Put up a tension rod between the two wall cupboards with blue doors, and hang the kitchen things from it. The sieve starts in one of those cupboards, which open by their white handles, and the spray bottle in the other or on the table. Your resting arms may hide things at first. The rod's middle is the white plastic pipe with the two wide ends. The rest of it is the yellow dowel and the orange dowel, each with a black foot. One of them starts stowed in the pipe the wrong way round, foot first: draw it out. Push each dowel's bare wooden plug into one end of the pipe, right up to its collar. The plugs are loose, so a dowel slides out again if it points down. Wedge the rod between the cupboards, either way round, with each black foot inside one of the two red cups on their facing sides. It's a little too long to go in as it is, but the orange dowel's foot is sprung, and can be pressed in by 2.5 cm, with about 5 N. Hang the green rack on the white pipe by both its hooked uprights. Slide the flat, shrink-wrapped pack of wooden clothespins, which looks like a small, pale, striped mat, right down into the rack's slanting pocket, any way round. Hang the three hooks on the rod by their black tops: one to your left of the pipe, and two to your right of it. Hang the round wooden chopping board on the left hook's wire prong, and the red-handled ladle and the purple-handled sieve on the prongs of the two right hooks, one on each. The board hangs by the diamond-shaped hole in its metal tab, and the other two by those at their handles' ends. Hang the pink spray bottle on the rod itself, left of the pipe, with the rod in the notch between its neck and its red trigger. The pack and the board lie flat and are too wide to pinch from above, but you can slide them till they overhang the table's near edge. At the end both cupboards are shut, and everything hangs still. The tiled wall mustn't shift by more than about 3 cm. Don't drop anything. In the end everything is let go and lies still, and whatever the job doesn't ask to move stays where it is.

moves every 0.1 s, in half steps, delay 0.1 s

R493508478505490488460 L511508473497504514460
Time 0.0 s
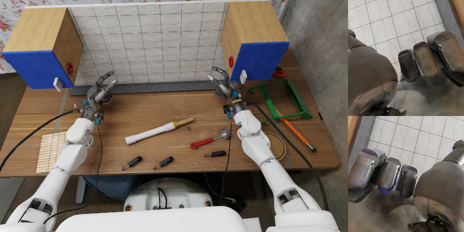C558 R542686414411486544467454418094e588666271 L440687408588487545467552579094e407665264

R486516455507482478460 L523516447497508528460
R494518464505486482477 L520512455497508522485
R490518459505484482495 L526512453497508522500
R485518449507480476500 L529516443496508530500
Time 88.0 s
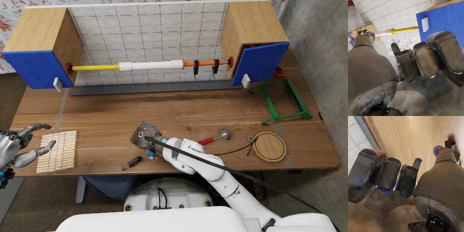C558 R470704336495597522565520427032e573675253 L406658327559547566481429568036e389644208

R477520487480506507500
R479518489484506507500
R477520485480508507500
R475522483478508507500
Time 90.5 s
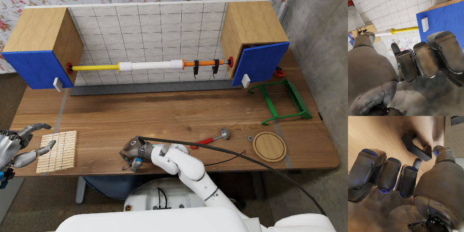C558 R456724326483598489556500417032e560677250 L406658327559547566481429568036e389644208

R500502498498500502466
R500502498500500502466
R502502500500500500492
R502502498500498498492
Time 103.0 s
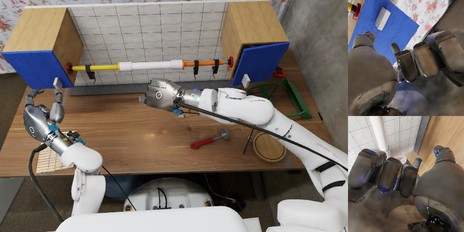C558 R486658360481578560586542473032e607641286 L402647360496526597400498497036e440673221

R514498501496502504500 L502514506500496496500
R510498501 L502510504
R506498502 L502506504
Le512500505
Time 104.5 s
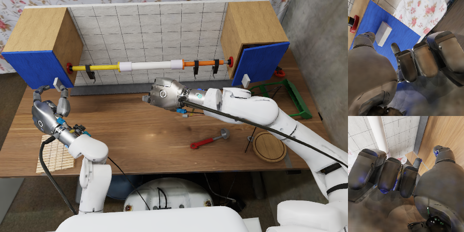C558 R488658360480579559585543471032e609641285 L402652370495526596400499495036e443675230

L499504520
L497500510e511500513
L500498504e512500507
L500500500500498498470
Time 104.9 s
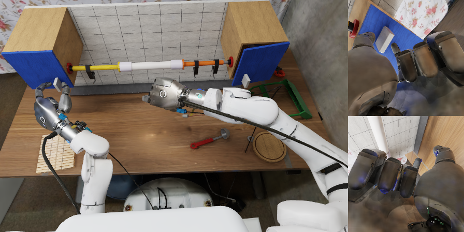C558 R488658360480579559585543471032e609641285 L401652372495526597400499495036e444676233

L500500500500498498470
L500498500500500500491
hold
hold
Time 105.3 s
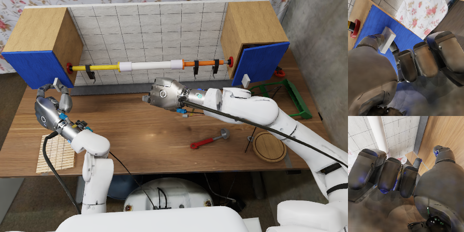C558 R488658360480579559585543471032e609641285 L402652373495526597400500495008e444675232

hold
L493500480500514500490
L488500461500530500494
L481500449500538502494
L475500447500538502494
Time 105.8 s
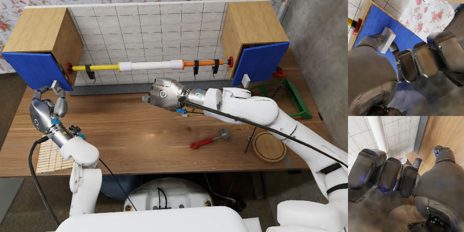C558 R488658360480579559585543471032e609641285 L401652369510525596400501510008e438674223

L469500448498536502494
L466500452498536504494
L462500454500536504494
L458500458500536504494
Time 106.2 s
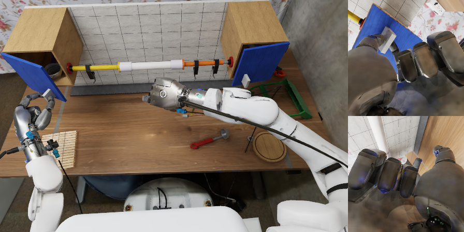C558 R488658360480579559585543471032e609641285 L396652359540525588409501541008e422665206

L454502462500536504494
L452502465500536504495
L448502469500534504495
L445502473500534502495
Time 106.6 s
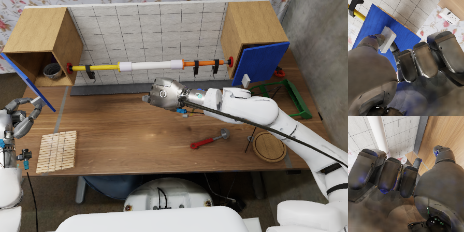C558 R488658360480579559585543471032e609641285 L389652352562525574423501564008e409658204

L445502479500536502495
L443502483500536502495
L460502490500518502495
L464502494500514502495
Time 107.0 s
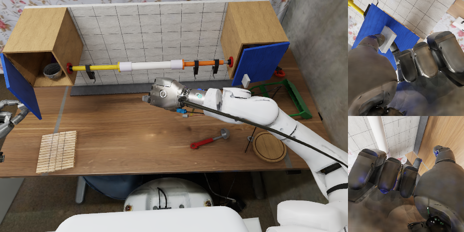C558 R488658360480579559585543471032e609641285 L382652349577526558440500580007e398654211

L464502496500522498495
L462502496502522500495
L474502501502510500495
L478502501500508500495
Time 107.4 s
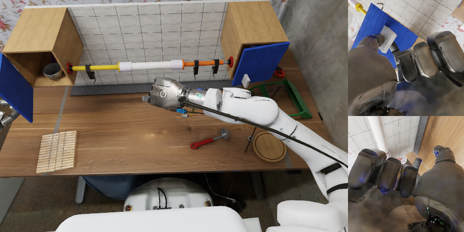C558 R488658360480579559585543471032e609641285 L376652348584526547452500588007e391653221

L476502501500510498495
L474502503500510498495
L476502503500508498495
L476502503500508498495
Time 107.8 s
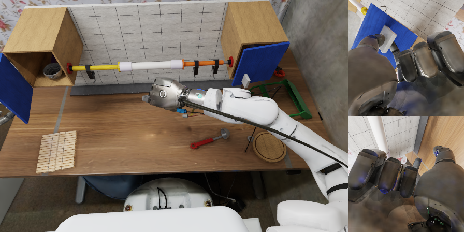C558 R488658360480579559585543471032e609641285 L373652347589527538461500592007e388652229

L474502503500508498495
L478502503
L486502503
L492502504
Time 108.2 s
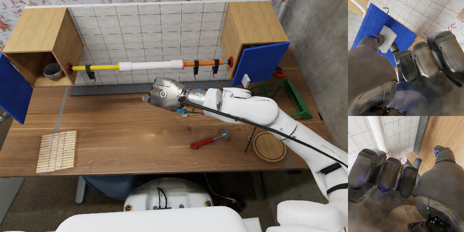C558 R488658360480579559585543471032e609640284 L371652347590526534465500594008e386651235

L492502502
L492502502
L492502502
L492502502
L494502502
L494502502
L494502502
L494502502
L494502502
L494502502
L494502502
L494502502
L494502502
L494502502
R530500494493500510500 L494502502500498500529
R559500487485500519500 L496502502500498500529
R576506494485504517500 L498502502500500500518
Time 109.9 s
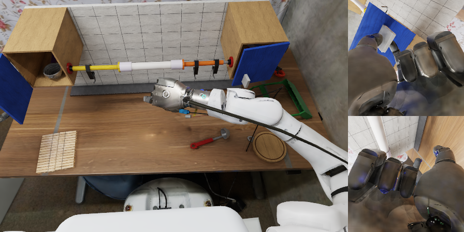C558 R492657357473580554582548470032e613637279 L369652348590526536463500593030e386651236

R578506496485504517500 L482494491
R579506490485504519500 L459486482
R579510492487504517500 L449482481
R577512490485504517500e515498435 L469506480500496502495
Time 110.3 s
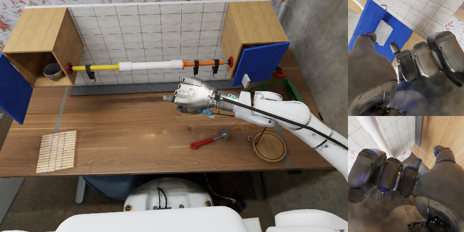C558 R506657355462580547574557464032e621630267 L363650345590526535464500593031e385650238

R579512488483506519500e503522434 L487530479500494502495
R573504492487508521500 L497542478500496502500
R569504492489508521500 L513552481500494504500e507506476
R567504489487508521500 L529558485500492504500e514512463
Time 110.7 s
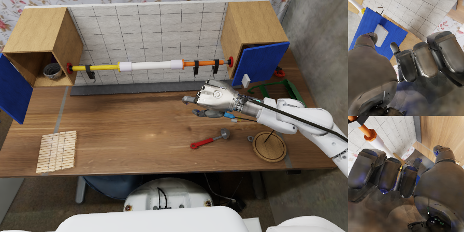C558 R519657353451577541564563456032e623631256 L361656342588527540459498591029e386651236

R569506490487510519500 L543574482496494504500
R546504494491506512500 L533548488
R544504492493506514500 L529540487500498504500
R555500491491508520500e490524459 L535550488502496506500
